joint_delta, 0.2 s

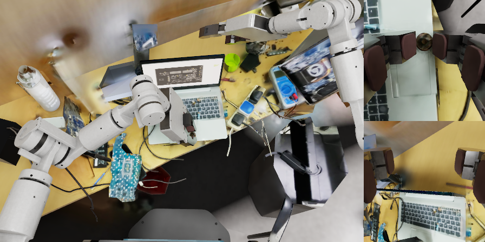R joints -8 72 43 -47 75 77 19, 794 -124 270, 42 49 -77, 10 -86 -50, 101. L joints 11 96 145 70 107 100 19, 490 -50 39, 1 -35 -94, -100 -2 0, 25. Camera 73 -18 1241, 37 1 -93, 2 -100 0

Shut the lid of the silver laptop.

R498497502499503498495499 L495506481499505518498499
